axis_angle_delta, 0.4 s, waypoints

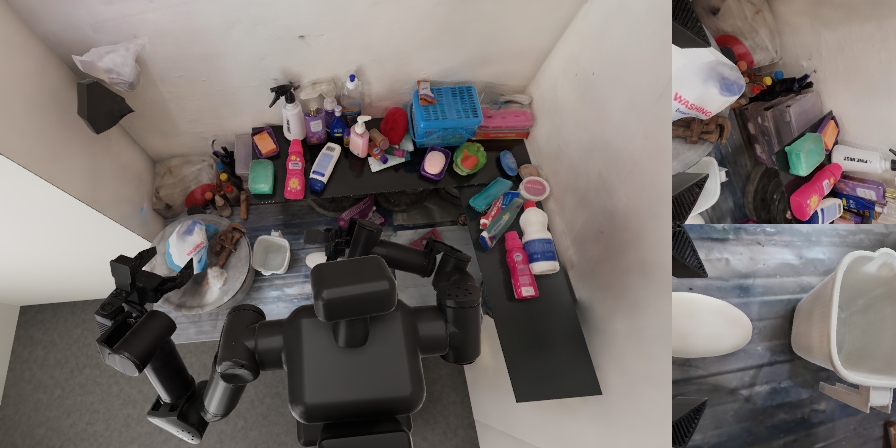R 323 70 90, 6 42 -91, 99 -12 1, 98. L 270 448 423, 77 -28 -58, -36 -93 -3, 103. Camera -34 20 1391, 34 -1 -94, -8 -100 -2

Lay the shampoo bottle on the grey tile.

right position: 5.0 -0.5 12.5; rotation: 0.13 -0.32 0.94 24.1; gripper: 9.7
